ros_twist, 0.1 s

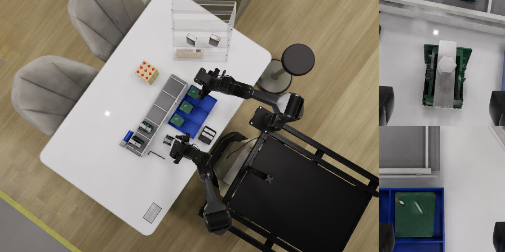R 419 -222 173, 48 0 -87, 5 -100 2, 69. L 365 104 99, 63 12 -76, 19 -98 0, 67. Camera 326 31 1187, 3 -4 -100, -83 -56 0

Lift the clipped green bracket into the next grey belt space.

right_twist: {linear: {x: 0.000, y: 0.000, z: 0.000}, angular: {x: 0.00, y: 0.00, z: 0.00}}
right_gripper: {position: 0.070}
left_twist: {linear: {x: 0.034, y: 0.008, z: -0.071}, angular: {x: 0.00, y: 0.05, z: -0.12}}
left_gripper: {position: 0.068}
